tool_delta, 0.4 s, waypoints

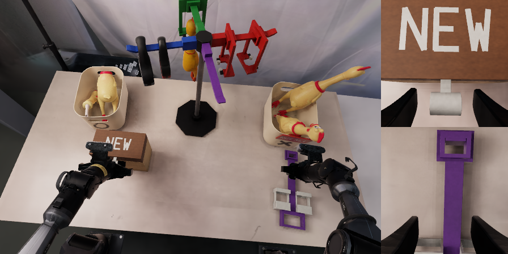R 410 808 215, 2 97 24, 99 2 -15, 51. L -245 748 226, 5 87 50, 100 0 -10, 59. Camera 902, 2 90 44, 100 -2 0

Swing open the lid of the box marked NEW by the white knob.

R503512507498495502499 L500501499500502500501
